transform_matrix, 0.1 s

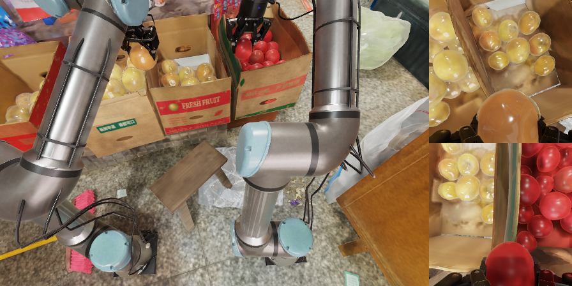R 537 -166 328, -5 15 -99, 18 -97 -16, 53. L 509 152 340, 8 -10 -99, -23 -97 8, 67. Camera -107 -39 795, 52 -2 -85, -7 -100 -2
right matrix: 0.983 0.177 -0.045 0.537 0.182 -0.972 0.151 -0.166 -0.017 -0.157 -0.987 0.328; gripper: 0.053
left matrix: 0.970 -0.228 0.082 0.509 -0.220 -0.970 -0.101 0.152 0.102 0.080 -0.992 0.340; gripper: 0.067

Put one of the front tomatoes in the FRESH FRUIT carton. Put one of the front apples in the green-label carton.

right matrix: 0.983 0.177 -0.044 0.538 0.182 -0.972 0.151 -0.161 -0.016 -0.157 -0.987 0.325; gripper: 0.052
left matrix: 0.975 -0.209 0.077 0.508 -0.200 -0.974 -0.103 0.156 0.097 0.085 -0.992 0.339; gripper: 0.027
